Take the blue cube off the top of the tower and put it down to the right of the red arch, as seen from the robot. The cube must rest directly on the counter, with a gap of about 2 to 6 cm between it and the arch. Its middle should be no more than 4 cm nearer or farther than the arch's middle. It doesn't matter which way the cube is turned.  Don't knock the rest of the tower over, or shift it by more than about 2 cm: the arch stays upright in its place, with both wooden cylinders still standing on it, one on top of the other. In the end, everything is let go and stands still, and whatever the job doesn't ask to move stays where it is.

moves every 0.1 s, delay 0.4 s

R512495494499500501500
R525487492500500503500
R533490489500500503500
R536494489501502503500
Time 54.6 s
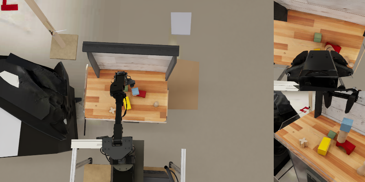C581 R486812303505600501401505486056

R523497493501502502500
R510497498502502502500
R502496501
R500497502
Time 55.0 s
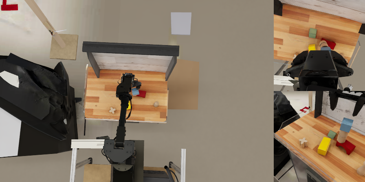C581 R494811300504600498401503484056

R500496503
R500496503
R501497502
R501498502
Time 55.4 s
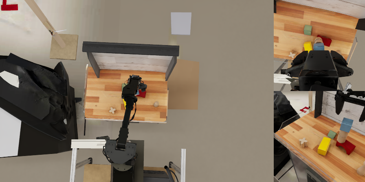C581 R498811298502600498401502486056

R501498501
hold
hold
hold
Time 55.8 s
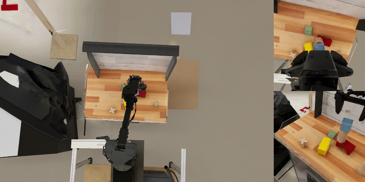C581 R498810298501600498401501485056

hold
R501514499500498500500
R501528499500495500500
R501531498499497500500
R500526498
R499517498497500500460
R499509498498500500460
R500505499499500500460
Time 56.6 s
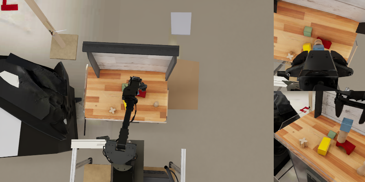C581 R498814298502600502402502481056

R500504499499500500473
R500504499498500500473
R500504499499500500473
R500504499
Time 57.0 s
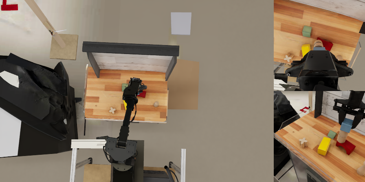C581 R498819298502600501402502481028

R500503500
R500503499
R500503499
R500502500
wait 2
R500486502505500499490
R501470504512500498490
R519467504509500499490
R538468503503501500490
R551488502498504500490
R556505502497505500490
R546527499495504501490
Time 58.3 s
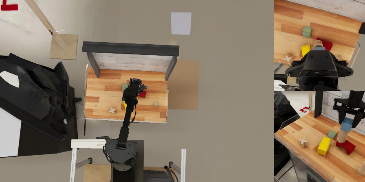C581 R499817298502600504402503480029

R537537499495504501490
R522544501498502501490
R511548501
R504539500
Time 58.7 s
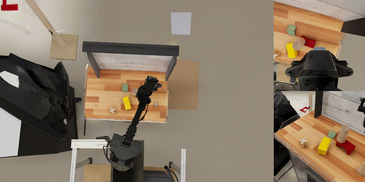C581 R516815299502600503402502481029

R501531499
R501519501
R501512501
R501502502
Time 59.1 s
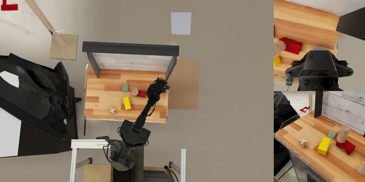C581 R524833300501600500401501483029

R501500502
hold
hold
R501500501500501500516
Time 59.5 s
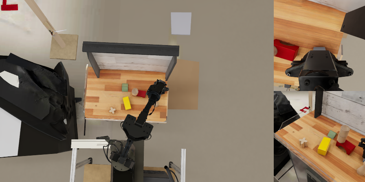C581 R524841300502600500401501483029

R501499501500501500516
R500500501500501500514
R501495502
R501495502
R501496502
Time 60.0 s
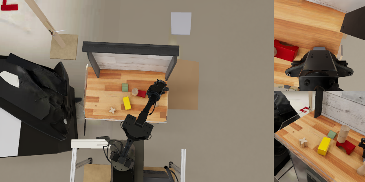C581 R524842300501600499401501483036

R501498501
R502484504
R503471505500499500500
R503453505
R503440504
R507448503502500498512
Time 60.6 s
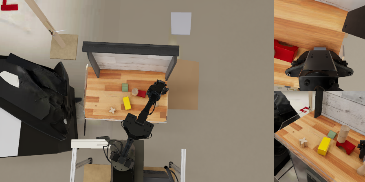C581 R524843299501600498401500483044

R512459502502500498512
R510479500501500499507
R506491499
R502496499
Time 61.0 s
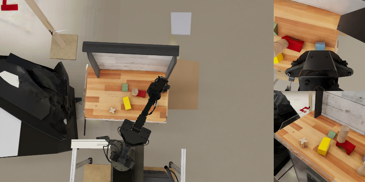C581 R524827300499600497401499483046

R501497500
R501497500
R501497500
R501497500
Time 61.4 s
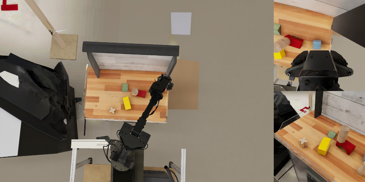C581 R527820301500600498401499484056

hold
hold
hold
hold
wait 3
